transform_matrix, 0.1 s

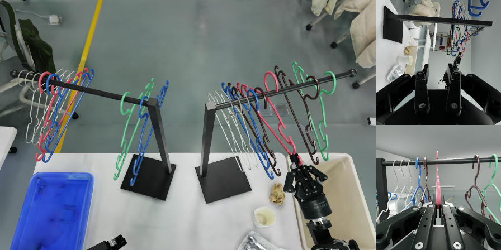R 450 -315 497, 91 32 26, 34 -94 -3, 6. L 238 191 337, 58 -82 -5, 9 0 100, 39. Camera 159 -25 1223, 48 2 -88, 2 -100 -1
right matrix: -0.233 0.338 0.912 0.450 -0.114 -0.941 0.320 -0.315 0.966 -0.029 0.258 0.497; gripper: 0.006
left matrix: 0.813 0.089 0.575 0.238 0.578 -0.001 -0.816 0.191 -0.072 0.996 -0.052 0.337; gripper: 0.039

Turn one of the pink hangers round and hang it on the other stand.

right matrix: -0.184 0.337 0.923 0.465 -0.087 -0.941 0.326 -0.314 0.979 -0.020 0.203 0.512; gripper: 0.000
left matrix: 0.813 0.088 0.576 0.239 0.578 0.000 -0.816 0.191 -0.072 0.996 -0.051 0.337; gripper: 0.040
